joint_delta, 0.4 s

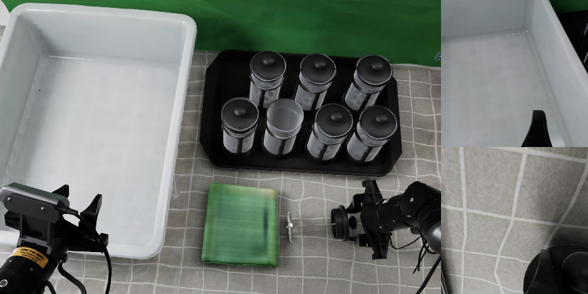R joints 2 99 -54 25 45 67, 314 -219 40, 10 28 -95, -98 -13 -14, 47. L joints -14 40 -47 3 41 -3, 244 250 289, 84 -16 -51, -20 -98 -1, 46. Camera 14 21 1014, 42 3 -91, 8 -100 0

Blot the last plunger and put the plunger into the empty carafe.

R505500501503490499496 L500500500500500500501
